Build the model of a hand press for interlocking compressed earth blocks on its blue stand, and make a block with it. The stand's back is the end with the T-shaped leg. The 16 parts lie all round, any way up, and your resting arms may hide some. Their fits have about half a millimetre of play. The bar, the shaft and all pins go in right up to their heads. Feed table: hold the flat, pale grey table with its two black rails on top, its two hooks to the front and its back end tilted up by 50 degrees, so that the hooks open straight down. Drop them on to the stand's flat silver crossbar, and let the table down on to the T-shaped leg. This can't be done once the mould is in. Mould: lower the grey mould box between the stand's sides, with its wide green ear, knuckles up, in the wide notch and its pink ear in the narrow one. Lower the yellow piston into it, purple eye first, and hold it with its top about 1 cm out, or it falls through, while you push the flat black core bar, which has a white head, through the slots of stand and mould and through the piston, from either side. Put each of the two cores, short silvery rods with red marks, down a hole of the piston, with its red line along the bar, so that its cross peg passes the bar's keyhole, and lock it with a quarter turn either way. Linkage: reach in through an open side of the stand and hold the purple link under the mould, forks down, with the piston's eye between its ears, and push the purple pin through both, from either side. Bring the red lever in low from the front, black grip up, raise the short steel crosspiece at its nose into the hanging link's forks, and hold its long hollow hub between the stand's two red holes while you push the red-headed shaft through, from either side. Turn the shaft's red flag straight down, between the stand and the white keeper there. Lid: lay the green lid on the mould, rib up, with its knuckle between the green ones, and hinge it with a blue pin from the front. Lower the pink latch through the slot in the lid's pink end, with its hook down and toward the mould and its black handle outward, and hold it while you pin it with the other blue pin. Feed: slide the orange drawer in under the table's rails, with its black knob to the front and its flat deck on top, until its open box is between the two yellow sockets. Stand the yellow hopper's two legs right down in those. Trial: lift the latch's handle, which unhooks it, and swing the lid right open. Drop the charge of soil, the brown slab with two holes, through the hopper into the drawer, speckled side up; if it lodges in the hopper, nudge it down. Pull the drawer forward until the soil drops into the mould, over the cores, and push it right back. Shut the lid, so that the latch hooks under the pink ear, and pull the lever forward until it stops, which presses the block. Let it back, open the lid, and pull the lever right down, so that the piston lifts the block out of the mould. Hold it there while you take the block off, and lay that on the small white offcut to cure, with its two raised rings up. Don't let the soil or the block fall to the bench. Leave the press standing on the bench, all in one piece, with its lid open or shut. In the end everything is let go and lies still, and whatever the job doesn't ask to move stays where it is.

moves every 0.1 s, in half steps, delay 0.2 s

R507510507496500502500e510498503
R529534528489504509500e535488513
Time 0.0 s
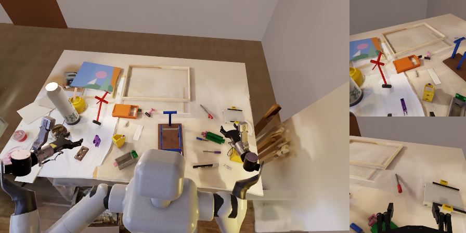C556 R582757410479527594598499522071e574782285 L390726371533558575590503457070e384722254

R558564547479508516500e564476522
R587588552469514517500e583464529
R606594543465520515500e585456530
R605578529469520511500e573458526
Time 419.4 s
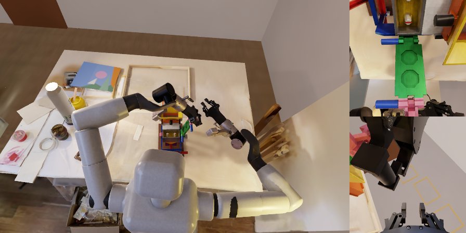C556 R543715420434472569547412509024e621728303 L537719394564577503496500600039e425668356

L508502499
L508502501
L508502501
L508504501
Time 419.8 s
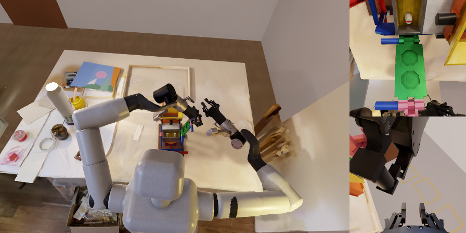C556 R543715420434472569547412509024e621728303 L538720394564577503496500600039e426669356

L510504501
L508502501
L504500502
L502498500
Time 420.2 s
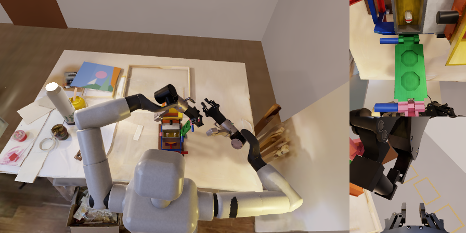C556 R543715420434472569547412509024e621728303 L539721394564577503496500600039e427669356

hold
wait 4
L502498500500502500518
L502500502500500500518
L502500502500500500514
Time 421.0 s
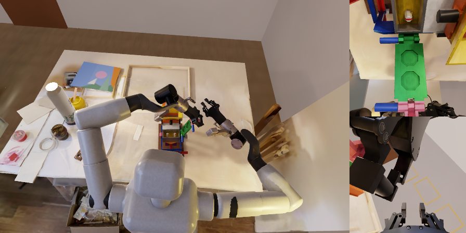C556 R543715420434472569547412509024e621728303 L540721394564577503496500600041e427669357

hold
hold
hold
hold
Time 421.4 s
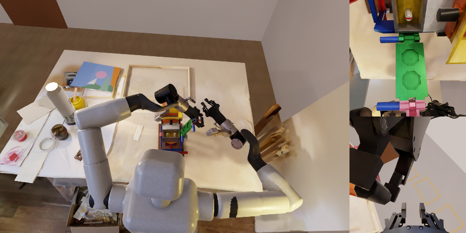C556 R543715420434472569547412509024e621728303 L540721394564577502497500600056e427669357

L498498500
L494494501
L486484501
L478476502
L472466503
